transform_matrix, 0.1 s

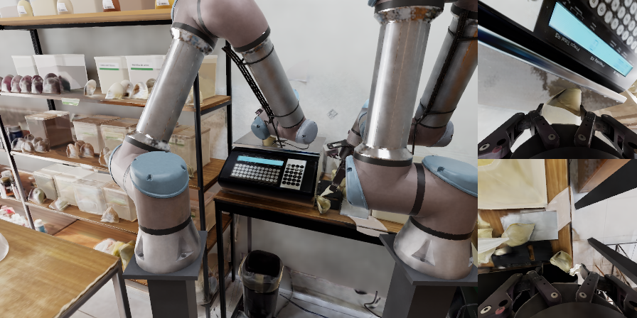R 379 -195 116, 14 27 -95, -89 46 0, 84. L 646 14 215, 73 10 -67, -15 99 -1, 76. Camera -543 124 578, 93 3 -37, 3 -100 0
right matrix: -0.433 -0.890 0.144 0.379 -0.847 0.456 0.273 -0.195 -0.308 -0.003 -0.951 0.116; gripper: 0.084
left matrix: -0.662 -0.148 0.735 0.646 -0.104 0.989 0.105 0.014 -0.742 -0.007 -0.670 0.215; gripper: 0.076

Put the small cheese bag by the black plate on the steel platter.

right matrix: -0.450 -0.879 0.159 0.384 -0.827 0.477 0.296 -0.182 -0.336 0.002 -0.942 0.085
left matrix: -0.662 -0.158 0.733 0.630 -0.111 0.987 0.113 0.022 -0.742 -0.007 -0.671 0.258; gripper: 0.036
